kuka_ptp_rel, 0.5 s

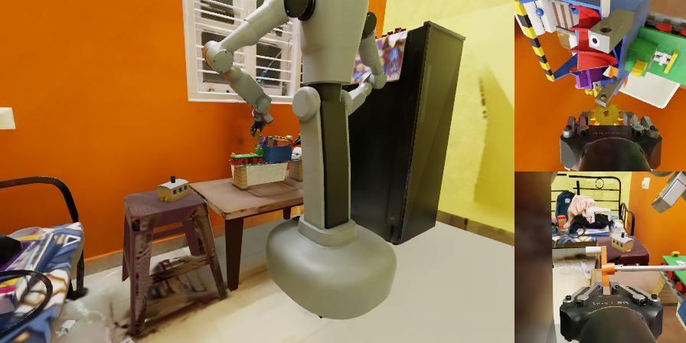R joints -51 41 -61 98 14 13 -9, 127 55 281, 4 90 -43, 100 -4 -1, 12. L joints 43 -41 50 -104 88 17 32, 448 76 308, 69 -37 -62, 3 87 -49, 54. Camera -814 885 450, 81 -53 -25, -54 -84 1

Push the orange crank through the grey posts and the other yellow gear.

R: GRIP(0.0)
L: PTP_REL {A1 0.10, A2 -0.35, A3 0.13, A4 0.36, A5 0.20, A6 0.11, A7 -0.01}
L: GRIP(12.8)
